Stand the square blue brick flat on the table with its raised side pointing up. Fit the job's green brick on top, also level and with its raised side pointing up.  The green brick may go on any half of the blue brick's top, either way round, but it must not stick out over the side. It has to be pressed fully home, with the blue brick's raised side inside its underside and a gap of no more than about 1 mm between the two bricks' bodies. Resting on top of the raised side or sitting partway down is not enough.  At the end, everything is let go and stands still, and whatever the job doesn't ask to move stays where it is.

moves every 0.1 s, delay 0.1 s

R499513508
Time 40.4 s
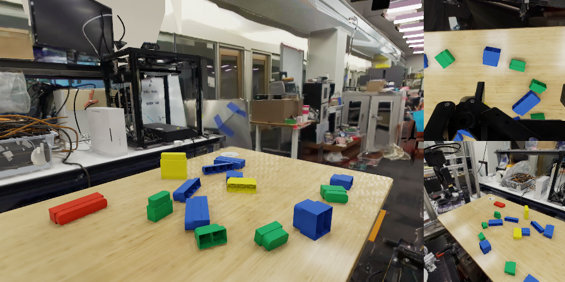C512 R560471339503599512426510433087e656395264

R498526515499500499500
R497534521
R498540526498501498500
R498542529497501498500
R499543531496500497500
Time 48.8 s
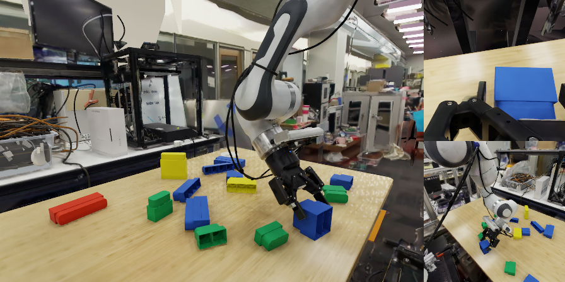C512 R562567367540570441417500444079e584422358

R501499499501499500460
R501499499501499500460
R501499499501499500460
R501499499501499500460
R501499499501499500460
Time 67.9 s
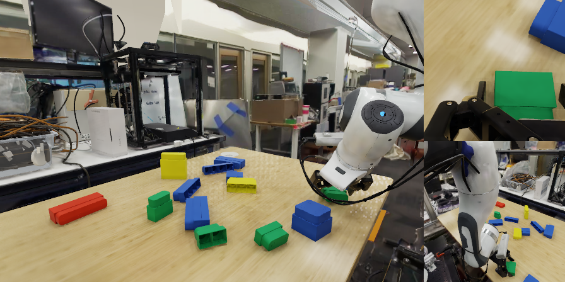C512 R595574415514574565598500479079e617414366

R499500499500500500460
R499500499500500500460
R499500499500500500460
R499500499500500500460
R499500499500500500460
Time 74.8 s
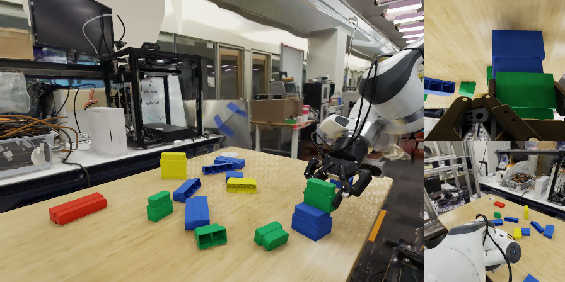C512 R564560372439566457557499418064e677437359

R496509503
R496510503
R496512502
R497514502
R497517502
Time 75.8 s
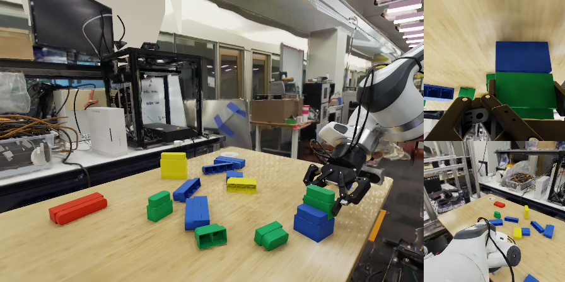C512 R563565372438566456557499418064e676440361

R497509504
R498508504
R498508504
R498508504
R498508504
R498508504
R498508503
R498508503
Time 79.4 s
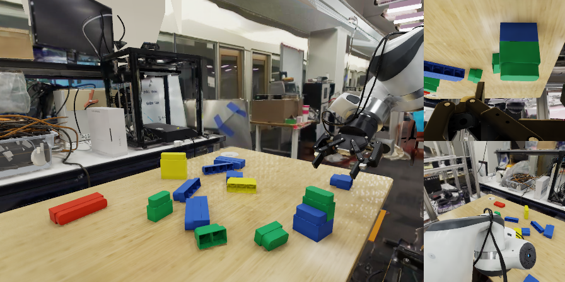C512 R573547380437565458556500417087e684429348

R504497498
R503499499
hold
hold
hold
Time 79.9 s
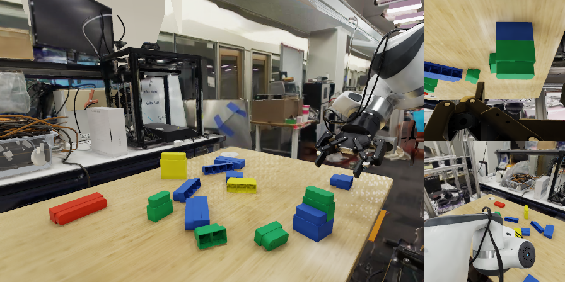C512 R574546379438566457556500417087e683427347

hold
hold
hold
hold
hold
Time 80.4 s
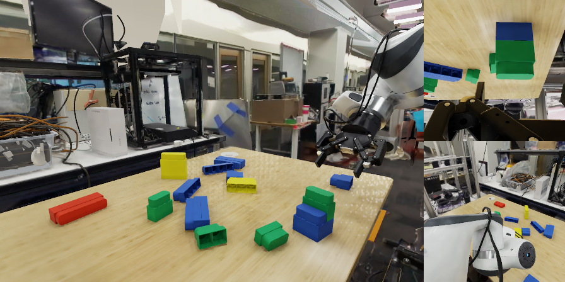C512 R574546379438566458556500417087e683427347

hold
hold
hold
hold
hold
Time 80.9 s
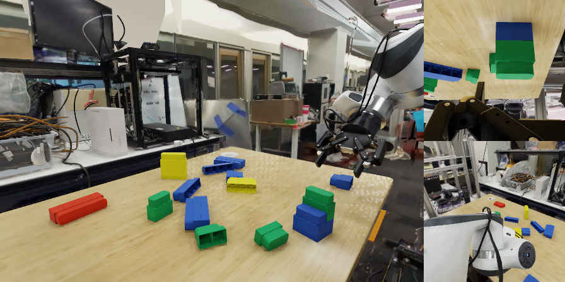C512 R574546379438566458556500417087e683427347

done
